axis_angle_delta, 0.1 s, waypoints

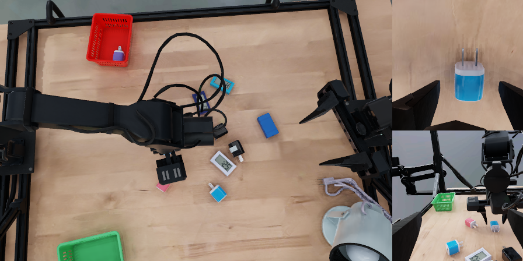R -58 -226 220, -25 97 2, 96 25 -8, 80. L -19 67 37, -1 2 -100, -99 -16 1, 53. Camera -129 1 722, 21 -2 -98, -8 -100 0

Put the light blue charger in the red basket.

right position: 0.0 0.0 0.0
left position: 0.0 0.0 -1.1; rotation: 0.73 -0.30 -0.61 0.2; gripper: 5.4
